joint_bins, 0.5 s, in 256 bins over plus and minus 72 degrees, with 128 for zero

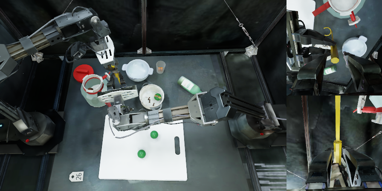R joints 3 52 -37 -83 87 -82, 179 115 192, 99 9 -14, -10 99 -11, 16. L joints 34 4 -4 -9 86 -161, 192 119 224, -12 -12 -99, 96 24 -15, 34. Camera -223 11 811, 44 0 -90, -3 -100 -1

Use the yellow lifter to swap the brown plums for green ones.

128 128 128 128 128 128 0 128 129 128 128 128 128 0
